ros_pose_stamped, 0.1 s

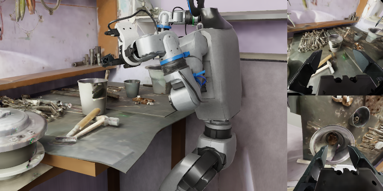R 290 -196 162, 8 11 -99, 93 35 11, 51. L 166 269 191, 88 -39 -27, -39 -92 7, 82. Camera -367 951 272, 53 -82 -21, -84 -54 -1
right_pose: {position: {x: 0.2901, y: -0.1960, z: 0.1618}, orientation: {x: 0.567, y: 0.821, z: 0.065, w: 0.001}}
right_gripper: {position: 0.0515}
left_pose: {position: {x: 0.1655, y: 0.2690, z: 0.1908}, orientation: {x: 0.786, y: -0.139, z: 0.585, w: 0.146}}
left_gripper: {position: 0.0816}

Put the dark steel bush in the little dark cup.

right_pose: {position: {x: 0.2837, y: -0.1346, z: 0.1592}, orientation: {x: 0.622, y: 0.780, z: 0.062, w: 0.002}}
right_gripper: {position: 0.0520}
left_pose: {position: {x: 0.1655, y: 0.2690, z: 0.1909}, orientation: {x: 0.786, y: -0.139, z: 0.585, w: 0.145}}
left_gripper: {position: 0.0818}
